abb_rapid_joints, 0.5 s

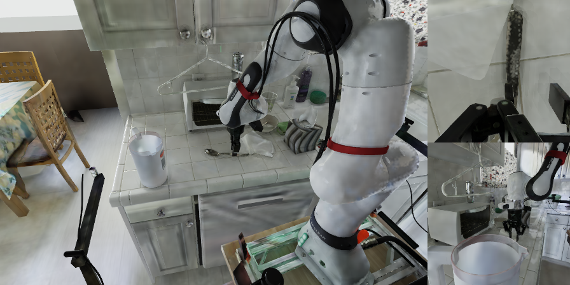R joints 2 18 7 -138 -1 156 -64, 485 84 241, -2 1 -100, -96 27 2, 37. Camera -216 437 925, 73 -26 -63, -34 -94 0
MoveAbsJ [2.1,18.4,7.1,-137.7,-1.4,156.3,-64.1], vmax, fine, tool0;
g_MoveTo 36.8;

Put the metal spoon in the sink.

MoveAbsJ [4.4,24.0,4.7,-134.7,-3.4,159.6,-61.9], vmax, fine, tool0;
g_MoveTo 37.3;
